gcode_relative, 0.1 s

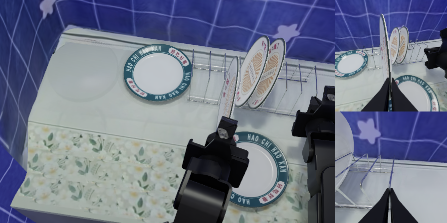R 569 -249 86, 93 -2 -37, 0 -100 6, 2. L 404 -43 206, 91 -20 -36, -21 -98 -1, 3. Camera 110 19 811, 47 7 -88, 15 -99 0

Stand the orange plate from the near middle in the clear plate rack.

T1 G91 G1 X0.0 Y0.0 Z0.0 A0.0 B0.0 C0.0 S0.0
T2 G91 G1 X0.0 Y0.3 Z-0.4 A0.0 B0.0 C0.0 S0.0
